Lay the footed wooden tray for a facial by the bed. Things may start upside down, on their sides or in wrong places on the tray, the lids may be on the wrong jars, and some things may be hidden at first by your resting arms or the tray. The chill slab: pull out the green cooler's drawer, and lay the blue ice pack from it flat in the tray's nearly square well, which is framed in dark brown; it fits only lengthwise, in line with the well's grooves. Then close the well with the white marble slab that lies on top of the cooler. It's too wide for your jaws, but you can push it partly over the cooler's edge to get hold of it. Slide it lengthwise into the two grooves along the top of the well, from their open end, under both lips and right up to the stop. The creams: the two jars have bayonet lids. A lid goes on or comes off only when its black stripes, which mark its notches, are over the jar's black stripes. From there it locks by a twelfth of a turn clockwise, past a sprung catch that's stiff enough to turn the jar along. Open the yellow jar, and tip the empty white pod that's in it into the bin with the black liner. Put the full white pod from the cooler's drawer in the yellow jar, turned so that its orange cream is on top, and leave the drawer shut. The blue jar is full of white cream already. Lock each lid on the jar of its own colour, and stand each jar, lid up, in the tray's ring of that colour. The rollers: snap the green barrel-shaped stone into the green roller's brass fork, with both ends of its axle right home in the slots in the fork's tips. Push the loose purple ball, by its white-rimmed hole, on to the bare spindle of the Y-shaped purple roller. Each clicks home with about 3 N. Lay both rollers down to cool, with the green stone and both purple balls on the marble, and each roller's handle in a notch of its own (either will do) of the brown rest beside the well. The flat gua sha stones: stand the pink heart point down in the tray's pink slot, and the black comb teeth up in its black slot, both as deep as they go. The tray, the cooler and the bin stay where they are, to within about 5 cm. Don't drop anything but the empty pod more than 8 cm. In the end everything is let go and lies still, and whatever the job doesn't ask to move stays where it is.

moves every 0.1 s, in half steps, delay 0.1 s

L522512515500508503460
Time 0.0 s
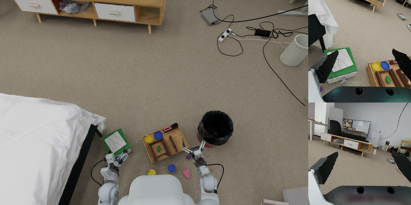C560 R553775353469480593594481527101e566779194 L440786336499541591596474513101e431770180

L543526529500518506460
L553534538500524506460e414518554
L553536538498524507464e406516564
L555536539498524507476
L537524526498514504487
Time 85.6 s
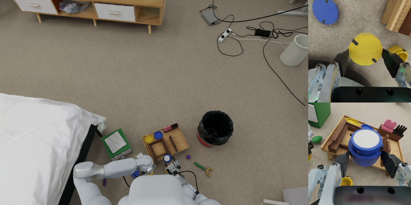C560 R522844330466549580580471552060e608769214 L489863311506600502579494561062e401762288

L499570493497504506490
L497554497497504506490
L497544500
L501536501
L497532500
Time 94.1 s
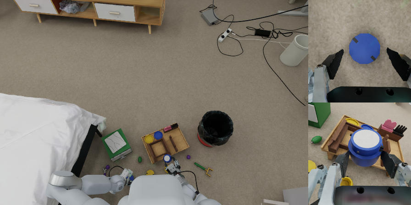C560 R522844330466549580580471552060e608769214 L448885301514596522584500446085e378745275

L497516500
L499510499
hold
hold
hold
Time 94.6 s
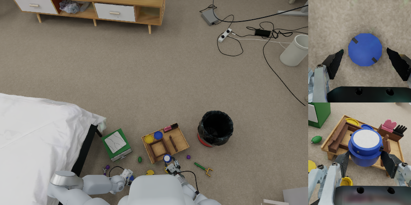C560 R522844330466549580580471552060e608769214 L448888301514596522584500446085e379747275

hold
L500500500500500500460
L500500500500500500460
L500500500500500500460
L500500500500500500460
L500500500500500500460
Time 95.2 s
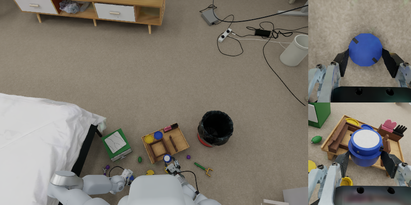C560 R522844330466549580580471552060e608769214 L448888301514596522584500446062e379747275

L500500500500500500460
R499502499499492499490 L500470500
R497504494494484497490 L500440500
R499502496493480495490 L518426508501508499490
R499500496493480493490 L538428514504516496490
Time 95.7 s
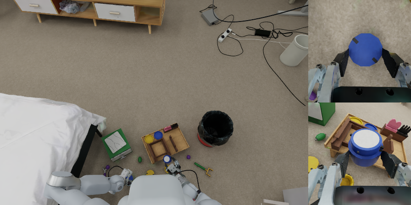C560 R521845329461552576576472559060e611767216 L448881300514597522583500445062e377743274

R500500497495480494490 L542434516506518495490
R497500497493478495490 L546444515506522495490
R499504496492476494490 L554450518507528496490
R499502499495480494490 L552458518507524496490
R499502496495482494490 L553460517506524495490
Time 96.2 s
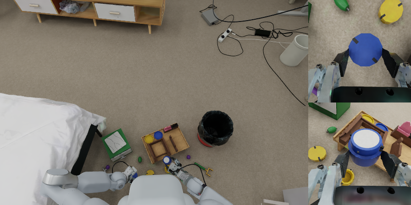C560 R521845327450559564562473574060e618762224 L459867304521595523571501430062e375737276

R498504491492478494490 L554458518506526495490
R499502496495480494490 L550460519507524496490
R501502501496484496490 L550458519507524496490
R500506494495486494490 L556456517507528496490
R501504499496490496490 L550458519507524496490
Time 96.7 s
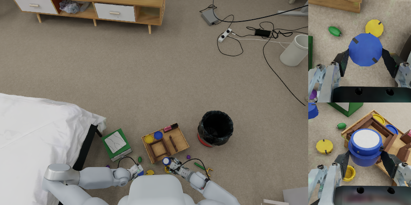C560 R521846325443564551547475584060e622759230 L471858308530593522554503416062e377734282

R500500500499494499490 L550460516504524496490
L553456517507528496490e525466551
L550458522507524496490e526462552
L547460519507524496490
L551458521507528496490
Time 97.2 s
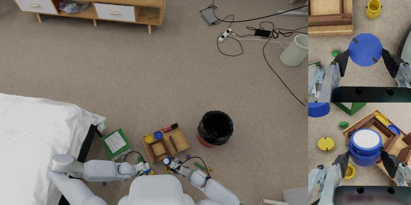C560 R521846325442566549544475586060e623758232 L484848312538590520534506406062e382728292

L547460516507524496490
L547458519507524496490e533458545
L552456518507528496490e539452551
L547460522509524498490
L543462523509522498490
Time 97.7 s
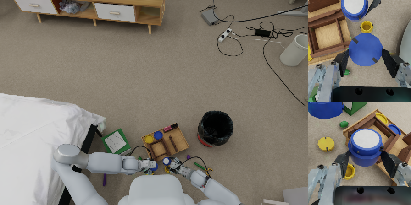C560 R521846325442566548544475586060e623758232 L496839315545588515513510401062e389721301

L551458521507526496490
L547460525507524496490e539456537
L544464525507522496490e541456533
L537470520507520499490
L536472521507518499490
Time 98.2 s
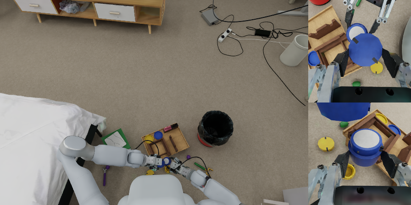C560 R521846325442566548544475586060e623758232 L509829319551586509491516402062e398712310

L532476517506516497490
L518486514503508497490
L509502510
L511512509500502500490
L511516506e521502511
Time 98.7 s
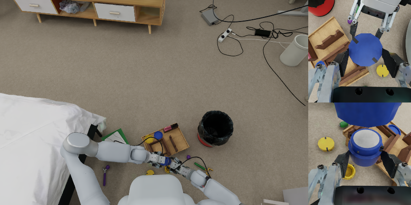C560 R521846325442566548544475586060e623758232 L514827322552585506482518403062e403709313

L508514506
L505512506503500500490
L508510506
L507514502500502500490
L506510503
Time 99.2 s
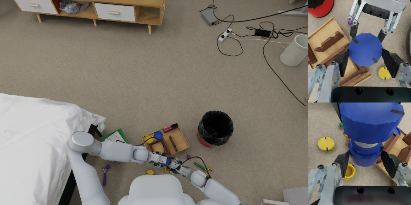C560 R521846325442566548544475586060e623758232 L517830323553585507481519404062e406710315

L501504504
L501502501
hold
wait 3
L503510500
L504518502
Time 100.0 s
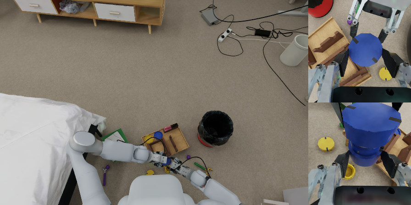C560 R521846325442566548544475586060e623758232 L517832323553585506481519404062e408711316

L503516500
L503514503
L503514503
L503514503
L503514503
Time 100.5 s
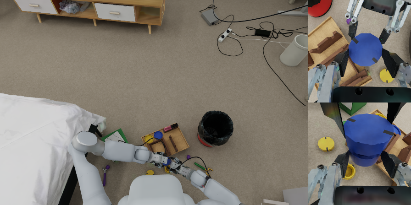C560 R521846325442566548544475586060e623758232 L518835323553585506481519404062e409714316

L504514502
L504514502
L501508501
hold
hold
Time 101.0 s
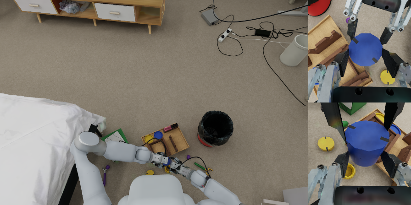C560 R521846325442566548544475586060e623758232 L519838324553585506481519404062e411716317

hold
L500502500504512502490
L500502500507524502490
L500498503508532503490
L499498501511534503490
L500498503513534505490
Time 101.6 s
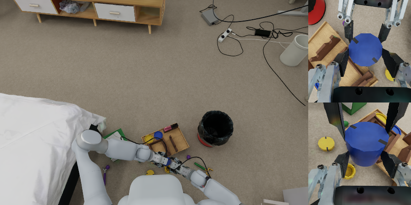C560 R521846325442566548544475586060e623758232 L519838324552585502466523409062e414713318

L499500501511534506490
L500498503511536506490e518488508
L500498503513536505490e513494505
L501498501510530505490
L501500501508528503490
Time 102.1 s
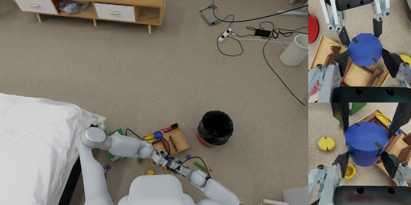C560 R521846325442566548544475586060e623758232 L519838324547588494436530429062e420708321

L501498501504518502490
Le496504498
Le492506497
hold
hold
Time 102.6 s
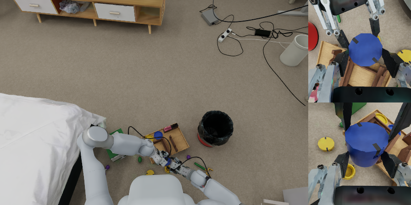C560 R521846325442566548544475586060e623758232 L519838324546589492429531437062e422707322

hold
R500502500500500500527
R500502500500500500527
R500502500499500499523
R503502500499500499508
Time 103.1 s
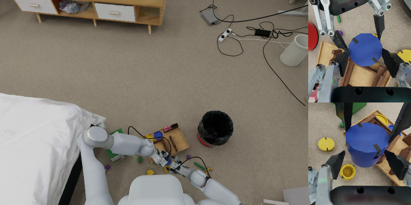C560 R521846325442566548544475586081e623758232 L519838324546589492429531437062e422707322

hold
hold
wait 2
R516484485
R532466473
R546464464500500503500
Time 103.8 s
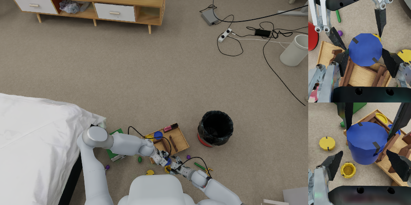C560 R523844323442566548544475587085e625755232 L519838324546589492429531437062e421708322

R549470458500500506500 Le487514495
R541486465 Le485516495
R525524480495498507500 L500490506500492500490
R515556489494498514500 L497480514499486501490
R526580493492500512500 L498470518497484500490
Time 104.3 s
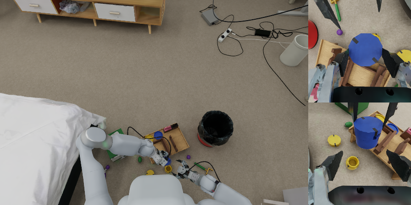C560 R531842316437563546544480588085e631744229 L519837324545589493431530434062e419709321

R519552494496500504500 L501480513500492500490
R520550495497500506500 L498476515497488500490e475504490
R513558494495498513500 L495468521496480501490e467504487
R525580488492498512500 L494460529496474498490
R519550497495500507500 L501474513497486500490
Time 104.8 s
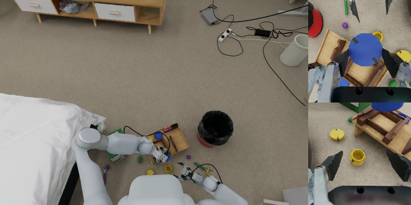C560 R534856314430558542544488589085e626752229 L518831329546589498442528423062e414708319

R519552497494500505500 L498478518497486500490
R513558494495498513500 L496474522496478501490
R522578491492498512500 L494468529497474500490
R526578490492500510500 L496466534496470498490
R524572494495500510500 L493468539493464501490
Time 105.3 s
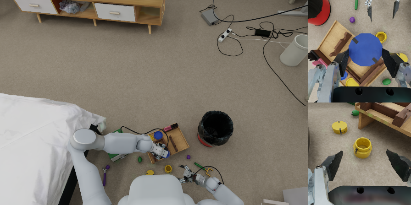C560 R537869312424553538543496590085e620761230 L517825334545589502456525414062e410707317

R516546494497500506500 L494474544493462501490
R511522501 L495476542494462500490
R503502503 L491484543493462501490
L491488543492462500490e501498501
L492492545494462500490e507494505
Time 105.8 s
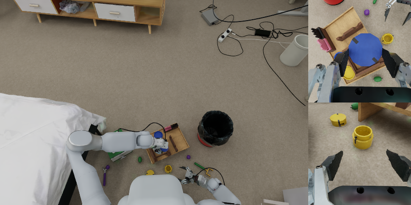C560 R540878311422550537543500590085e615767232 L515819345541590512491517402062e407709316

L486496548494462503490
L491500543493462501490
L494504544494462500490e511510506
L494510541492462500490e524494511
L489512545493462501490
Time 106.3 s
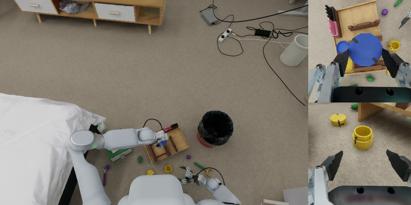C560 R540878311422550537543500590085e615767232 L512820354536591519523512403062e409710316

L486516550494462503490
L491522543493462501490e526508511
L492528542493462501490
L487532545493462501490
Re492506491 L491538543493462501490e535518512
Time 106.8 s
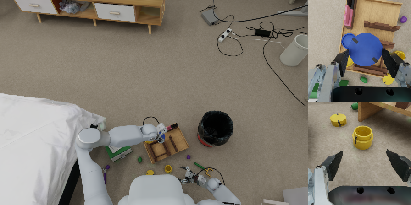C560 R540878311422550537543500590085e615767232 L510824365526593524554506416062e416711319

Re492506491 L494540544493462501490e542510513
L488546546493462501490
L485552549494460500490
L490536528496476498490e531512507
L499532520496484498490e532504509
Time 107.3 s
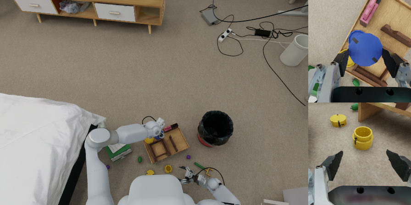C560 R540878311422550537543499590085e614768232 L507835375516595526580503440062e425718322

L493532528497482503490
L493536528497480500490
L496534517496484498490
L497518511499490499490
L501514510499492499490
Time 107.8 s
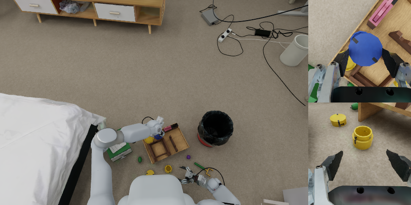C560 R540878311422550537543499590085e614768231 L506844380512596524588501453062e432722323

Re492506491 L502516509499492499490e515504502
Re492506491 L500516508499492499490e518502502
L497514508497494500490
L495512513499494499490
L500514508499494499490
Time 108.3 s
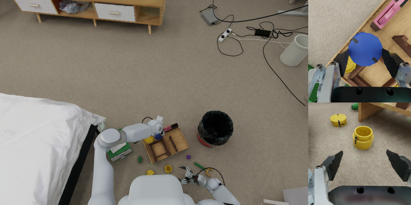C560 R540878311422550537543500590085e613769230 L505847382510596524591501459062e436724323

L501514504499494499490
L503508503
L501504501
hold
hold
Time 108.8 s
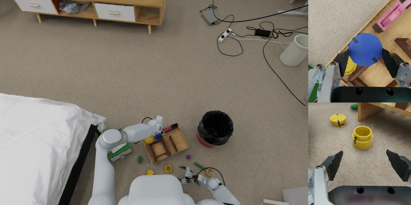C560 R540878311422550537543499590085e613769230 L505849383509597524593501462062e437725323

hold
hold
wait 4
L500510500
L500520500
L500522497499502501490
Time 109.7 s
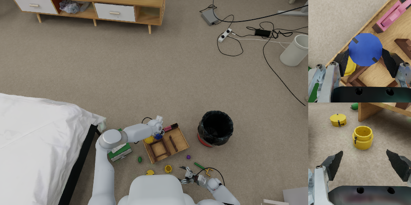C560 R540878311422550537543500590085e613769230 L505850383510597524593500462062e437726323

L500516497
L500514500
L500514500
L501516499
L501516499
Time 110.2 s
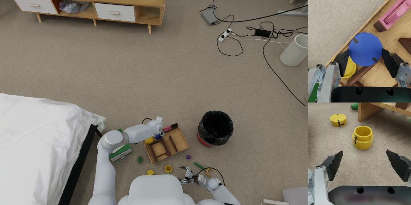C560 R540878311422550537543500590085e613769230 L505854383510597523592500462062e439729323

L500512500
L501506499
hold
hold
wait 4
L500502500500500500514
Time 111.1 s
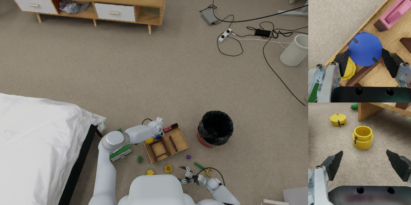C560 R540878311422550537543500590085e613769230 L505856383510597523592500462062e440730322

L500500500500500500512
L500500500500500500510
hold
hold
hold
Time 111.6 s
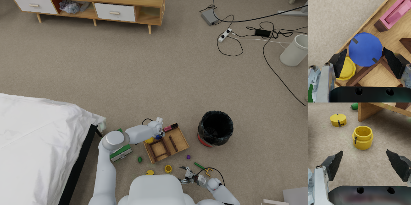C560 R540878311422550537543500590085e613769230 L505856383510597524592500462073e439729322

hold
L499470496
L497440494
L487416485503494497500
L474410472504488499500
L461452454504484499500
L460490450506482497500e432506481
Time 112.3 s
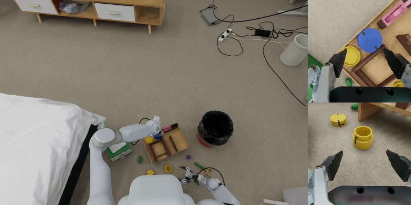C560 R540878311422550537543500590085e613769230 L500842380507596527595501469073e429721322

L446516441503482500500e435526476
L467512457501488499500
L471510462504486499500
L458510460506482500500
L445518445504480502500
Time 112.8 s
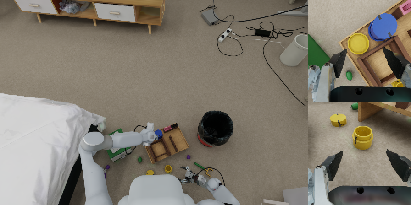C560 R540878311422550537543500590085e613769230 L489843371503594533599502484073e416724318

L462512459503486500500e460522477
L465512459501488499500e460524474
L457510458504482499500
L446516449506478500500
L466512460503486500500
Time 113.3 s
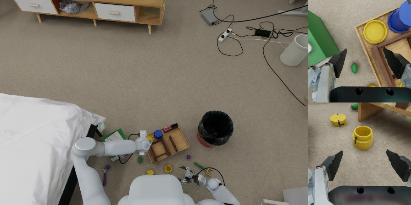C560 R540878311422550537543500590085e613769230 L476846361497593537600503501073e405728312

L464514460503488500500
L452510460506482500500
L439518445503478500500e455528460
L464512460503486500500e468526467
L465512462503486500500
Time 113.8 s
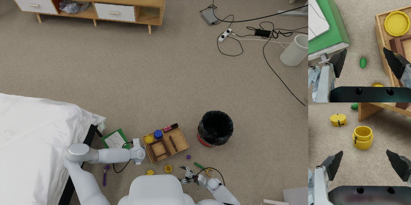C560 R540878311422550537543500590085e613769230 L465849352491591540599503515073e398731306

L458512460506482497500
L443516449504478499500
L461514460501486501500
L463512463503486500500
L455510463506482500500e472518463
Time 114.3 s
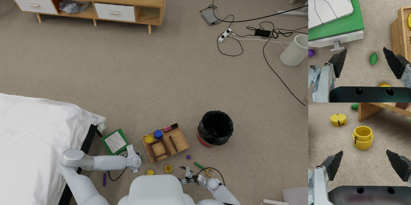C560 R540878311422550537543500590085e613769230 L453852343484589543595502531073e391735298

L450514454503484500500e471520459
L466512463503486500500
L481506479503492500500
L485506481500494500500
L481504482501492499500
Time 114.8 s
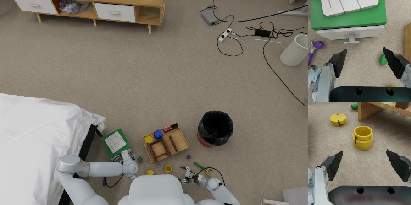C560 R540878311422550537543500590085e613769230 L444854335479587544591501542073e386738292

L480504483501492499500e486512475
L484504485e488514475
L489504488500496500500
L491502490501494501500
L491502490
